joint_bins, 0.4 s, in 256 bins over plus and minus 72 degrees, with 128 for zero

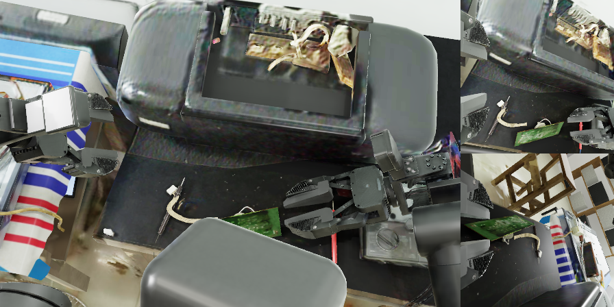R joints -5 -25 11 -112 -3 36 94, 300 -55 56, -28 89 -36, 93 15 -34, 28. L joints 13 66 35 -156 25 69 -67, 329 241 212, 34 -47 -81, -93 -31 -22, 46. Camera 42 8 1016, 34 6 -94, 17 -99 0

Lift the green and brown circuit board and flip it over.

128 128 129 130 128 127 127 108 128 128 128 128 128 128 128 139
